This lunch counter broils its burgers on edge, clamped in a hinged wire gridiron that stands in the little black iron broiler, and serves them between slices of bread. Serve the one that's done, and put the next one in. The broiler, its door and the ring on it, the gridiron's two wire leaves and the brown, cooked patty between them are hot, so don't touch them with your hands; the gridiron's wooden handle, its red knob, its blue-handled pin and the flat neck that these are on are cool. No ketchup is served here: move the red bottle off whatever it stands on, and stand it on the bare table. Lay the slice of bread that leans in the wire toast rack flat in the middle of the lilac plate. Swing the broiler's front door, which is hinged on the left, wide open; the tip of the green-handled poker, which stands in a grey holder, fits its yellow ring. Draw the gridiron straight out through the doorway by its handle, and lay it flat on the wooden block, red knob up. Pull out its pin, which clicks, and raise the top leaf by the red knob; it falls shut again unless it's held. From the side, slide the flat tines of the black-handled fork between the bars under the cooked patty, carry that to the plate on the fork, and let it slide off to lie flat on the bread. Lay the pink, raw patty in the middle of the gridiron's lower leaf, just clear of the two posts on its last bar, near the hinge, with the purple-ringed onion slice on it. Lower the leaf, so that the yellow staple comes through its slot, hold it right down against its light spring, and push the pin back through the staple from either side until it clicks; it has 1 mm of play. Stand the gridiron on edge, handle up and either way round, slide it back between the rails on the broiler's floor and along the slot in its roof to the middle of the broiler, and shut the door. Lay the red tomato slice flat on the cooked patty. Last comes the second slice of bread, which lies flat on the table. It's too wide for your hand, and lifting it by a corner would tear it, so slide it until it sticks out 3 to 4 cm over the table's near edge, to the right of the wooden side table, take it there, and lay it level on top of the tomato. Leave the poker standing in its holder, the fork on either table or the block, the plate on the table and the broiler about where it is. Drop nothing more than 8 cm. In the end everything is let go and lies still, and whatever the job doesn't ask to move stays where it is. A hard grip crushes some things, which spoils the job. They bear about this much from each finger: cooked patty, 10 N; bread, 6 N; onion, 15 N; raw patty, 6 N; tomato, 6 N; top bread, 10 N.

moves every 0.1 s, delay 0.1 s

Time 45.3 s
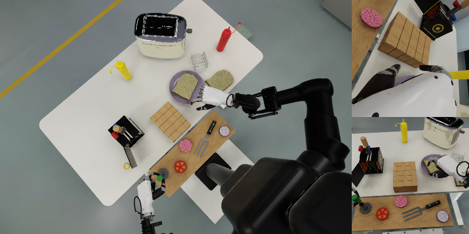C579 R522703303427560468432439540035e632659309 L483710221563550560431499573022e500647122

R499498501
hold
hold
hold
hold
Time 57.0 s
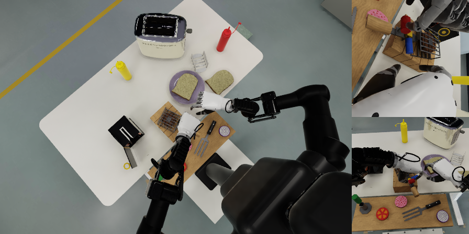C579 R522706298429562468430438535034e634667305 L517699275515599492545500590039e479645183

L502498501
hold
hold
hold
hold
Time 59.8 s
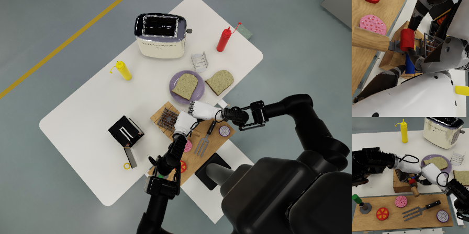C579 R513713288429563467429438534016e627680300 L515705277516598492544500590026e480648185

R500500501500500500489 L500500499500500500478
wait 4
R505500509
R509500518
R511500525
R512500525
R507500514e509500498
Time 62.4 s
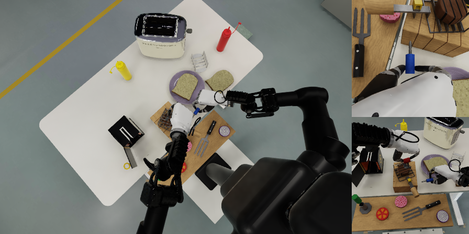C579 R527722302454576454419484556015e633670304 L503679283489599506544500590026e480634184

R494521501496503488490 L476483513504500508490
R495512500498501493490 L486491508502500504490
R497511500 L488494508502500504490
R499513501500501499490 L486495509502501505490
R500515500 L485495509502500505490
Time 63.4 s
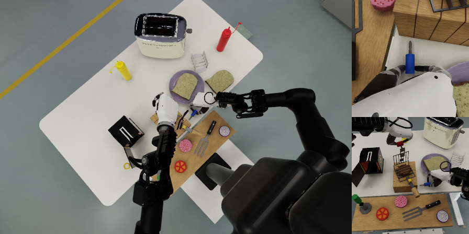C579 R525734302463580452419498559015e625674304 L487672290473595514544499590026e481631186

R501504500 L495501504501500502490
R501504500 L495501504501500502490
R501504500 L495501504
R501504500 L497501503
R501503500 Le502494502
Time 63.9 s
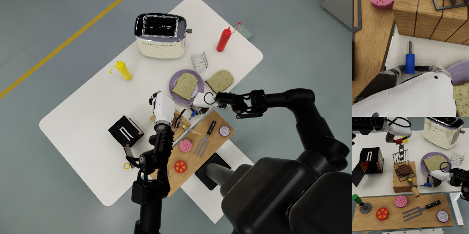C579 R525735302463580452419498559015e625674304 L484672292470594515544499590026e481631187

R501502500 Le502494501
hold
hold
hold
hold
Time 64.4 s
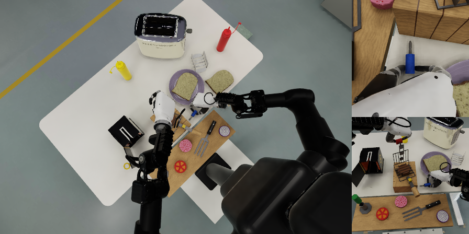C579 R525735302463580452419499559015e625674304 L484672292471594516544499590026e482630187

hold
hold
R500496500
R501491500499501499490
R504492496499506500490
R505494495501509501490
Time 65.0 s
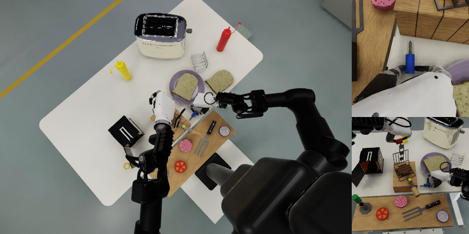C579 R526734302463580452421500561015e625674304 L484672292470594516544499590026e482630187

R505499493500506500490
R504500494500505500490
R504500495500506500490
R504501493499505500490
R502503495499503500490
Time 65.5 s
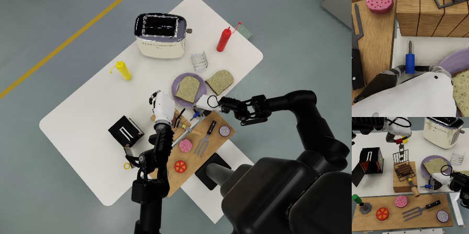C579 R528734300458580458429500571015e627676303 L484672292470594516544499590026e482630187

R500505497
R500504498
R500502500
hold
hold
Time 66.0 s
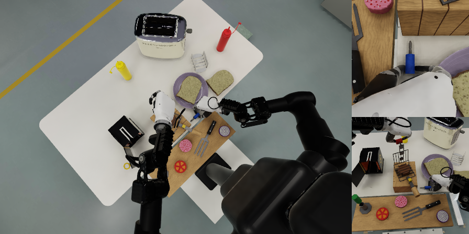C579 R529735299457580458431500572015e627677302 L484672292470594516544499590026e482630187

hold
R497499502
R495497505
R493498508
R492498509
R491498509
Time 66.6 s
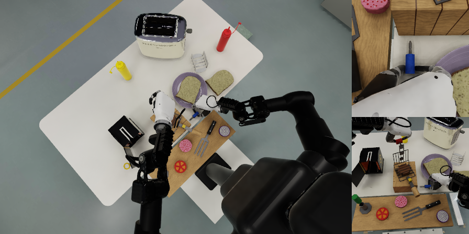C579 R527735301457580458431501572015e626677302 L484672292470594516544499590026e482630187

R491498509
R494492506
R497487502
R499485500
R500485500
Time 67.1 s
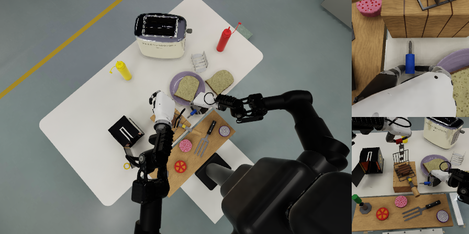C579 R524733303457580458431501572015e624676303 L484672292470594516544499590026e482630187

R506489494
R510494490
R510499490
R506504494
R503507497
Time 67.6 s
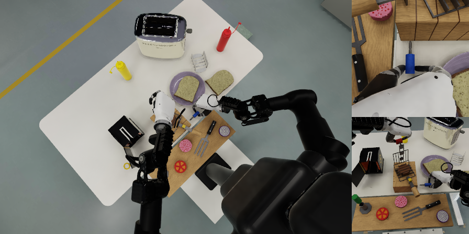C579 R528730299457580458431500572015e627675303 L484672292470594516544499590026e482630187

R502508498
R501507498
R501505498
R500504499
R499505500
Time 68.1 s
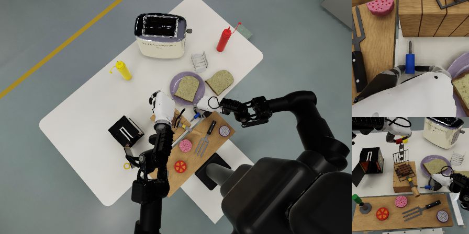C579 R529734299457580458431500572015e628676302 L484672292470594516544499590026e482630187

R499505500
R499503500
hold
hold
hold
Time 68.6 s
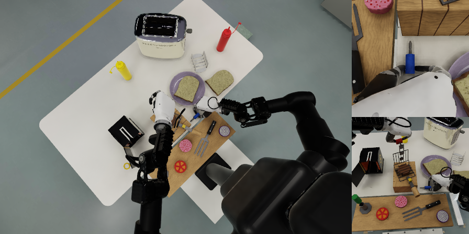C579 R529735299457580458431500572015e627677302 L484672292470594516544499590026e482630187

R500500500500500500515
R500500500500500500515
R500500500500500500511
R500499500501500501505
hold
hold
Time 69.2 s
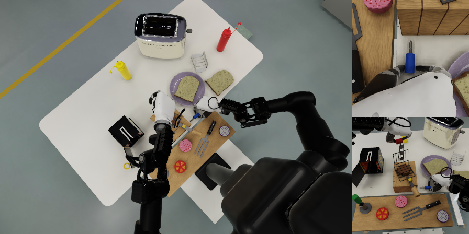C579 R529736299456580459431500572019e628677302 L484672292470594516544499590026e482630187

R501485501500500500509
R503471503500500500509
R515466492500493502512
R527470477499486503510
R533485463499483502510
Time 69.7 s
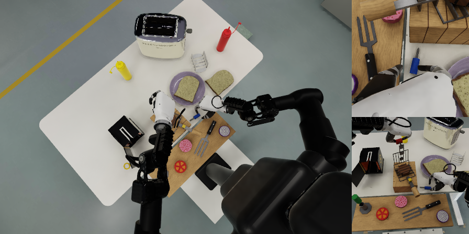C579 R531727297458579455428500569027e631673304 L484672292470594516544499590026e482630187

R532496455500482500508
R525509460501486498506
R517516472502491499500
R508511485501495500500
R503503494
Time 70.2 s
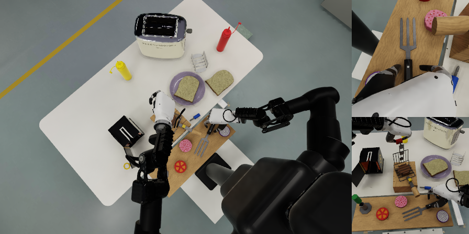C579 R544726278470579447412499548035e642667303 L484672292470594516544499590026e482630187

hold
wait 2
R499506500503500499500
R500512500505500497500
R500512499504500497500
R499509500
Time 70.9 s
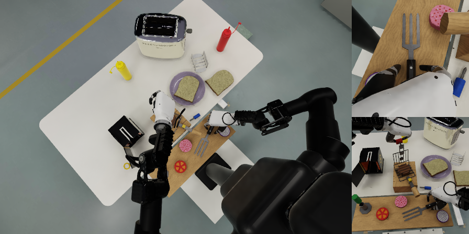C579 R545730277473582449411500546035e640669302 L484672292470594516544499590026e482630187

R499508500
R500508500501501499500
R500508500
R500508500501500499500
R500508500e501509494
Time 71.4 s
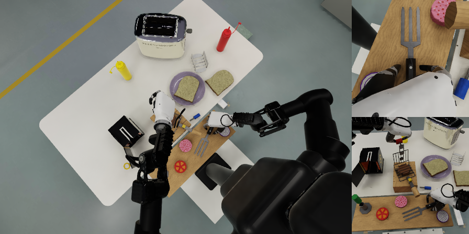C579 R545734277474584451411500546035e639672302 L484672292470594516544499590026e482630187

R500505500e502508495
R500503500
hold
hold
hold
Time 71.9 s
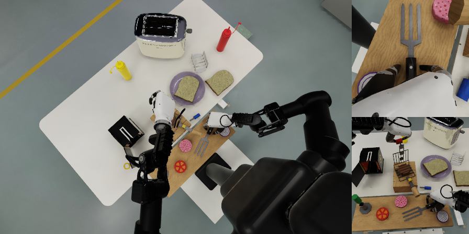C579 R545735277475584452411500546035e639674300 L484672292470594516544499590026e482630187

R499500501501500500461
R500500500501500500461
R500500500500500500486
R500500500500500500486
R500500500500500500486
R501485502
R502470504
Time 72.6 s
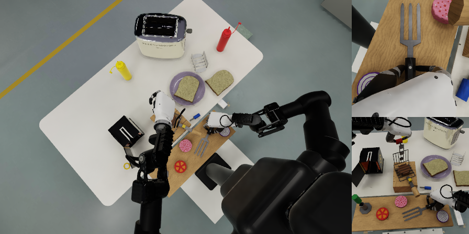C579 R545735277475584452411500546018e639674300 L484672292470594516544499590026e482630187

R508458524501494503490
R516456541500488505490
R515456559501489505490
R509457563500490505490
R486465563499496503490
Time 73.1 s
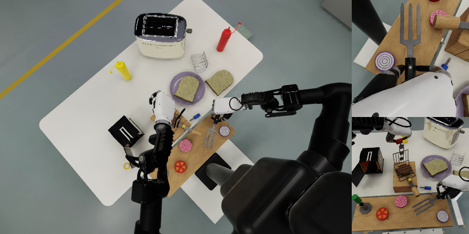C579 R550716289478581446406497533018e648656303 L484672292470594516544499590026e482630187

R467475562497503500490
R450487553497505500490
R444497549500507499490
R443506543502506497490
R443510541504504497490
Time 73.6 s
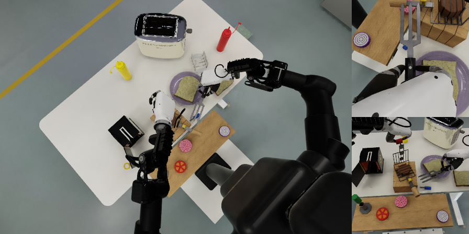C579 R531708322477580445407499537019e627657309 L484672292470594516544499590026e482630187

R451511532504502498490
R459510523504501498490
R470512511502497499490
R476512499501493500490
R487508497500496500490
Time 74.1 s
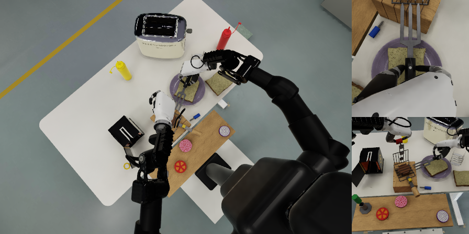C579 R512715335480584450407500537019e598658307 L484672292470594516544499590026e482630187

R494501498
hold
hold
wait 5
R505500500500502500490
R510500500501505500490
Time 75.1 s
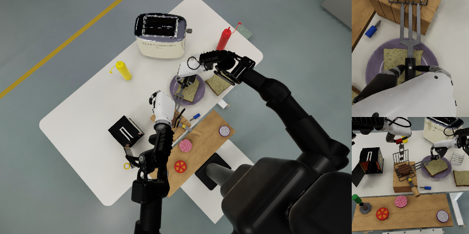C579 R509716334480584449407500536019e593659305 L484672292470594516544499590026e482630187

R514501501500506500490
R514501500500505500490
R506501495500503499490
R499501491
R494500486
